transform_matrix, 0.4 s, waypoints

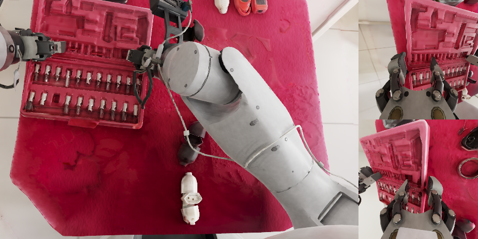R 455 156 60, 47 37 -80, -2 -90 -43, 46. L 471 342 61, 46 -31 -83, -10 -95 30, 58. Camera 154 192 707, 25 -17 -95, -2 -99 17
right matrix: 0.883 -0.020 0.469 0.455 -0.216 -0.904 0.368 0.156 0.417 -0.427 -0.803 0.060; gripper: 0.046
left matrix: 0.879 -0.103 0.465 0.471 0.052 -0.950 -0.308 0.342 0.473 0.295 -0.830 0.061; gripper: 0.058

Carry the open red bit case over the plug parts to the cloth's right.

right matrix: 0.886 0.008 0.464 0.452 -0.197 -0.899 0.391 0.143 0.420 -0.438 -0.795 0.099; gripper: 0.044
left matrix: 0.879 -0.107 0.464 0.468 0.058 -0.943 -0.327 0.304 0.473 0.315 -0.823 0.094; gripper: 0.055
